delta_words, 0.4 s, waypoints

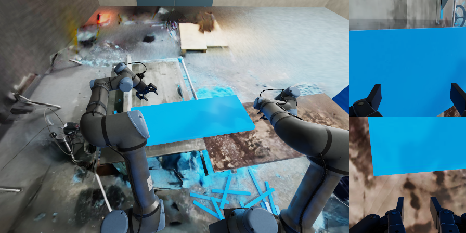R 654 900 728, -13 97 20, -14 -22 97, 36. L -152 801 814, 55 83 6, 82 -55 14, 88. Camera 997, 1 78 62, 100 -1 0

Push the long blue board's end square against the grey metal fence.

R right 13 up 81 near 40 tipaway 0 open 51 L right 0
